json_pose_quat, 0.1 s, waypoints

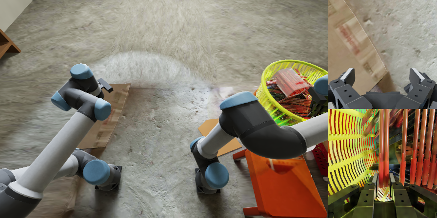R 273 -783 371, -20 -6 -98, 97 -11 -19, 16. L 323 309 318, -1 0 -100, -66 -75 1, 85. Camera -121 -40 1077, 51 1 -86, 3 -100 0
{"right": {"position": [0.273, -0.783, 0.371], "rotation": [0.046, -0.740, -0.664, 0.095], "gripper": 0.016}, "left": {"position": [0.323, 0.309, 0.318], "rotation": [0.003, 0.935, -0.355, -0.006], "gripper": 0.085}}

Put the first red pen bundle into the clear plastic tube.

{"right": {"position": [0.277, -0.783, 0.390], "rotation": [0.046, -0.740, -0.665, 0.090], "gripper": 0.000}, "left": {"position": [0.323, 0.309, 0.317]}}
